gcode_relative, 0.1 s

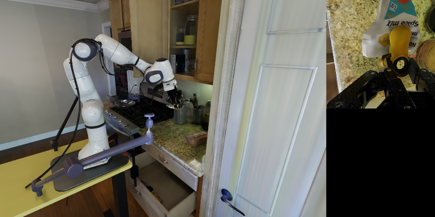R 525 -166 355, 41 0 -91, 91 2 41, 27. Camera -232 -983 725, 57 74 -34, 79 -61 0

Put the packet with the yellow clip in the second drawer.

G91 G1 X-14.6 Y-14.3 Z-21.1 A-0.8 B2.0 C-0.1 S0.0
